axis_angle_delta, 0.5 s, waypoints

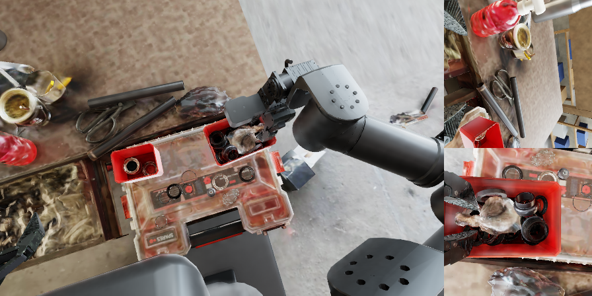R 335 -245 78, -3 18 -98, 99 13 -1, 33. L 276 321 184, 79 -25 -56, -30 -95 -1, 95. Camera 170 -105 773, 19 -5 -98, -26 -97 0

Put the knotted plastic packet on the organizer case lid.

right position: 0.1 -0.1 -0.6; rotation: -0.33 -0.77 0.54 0.6; gripper: 0.0
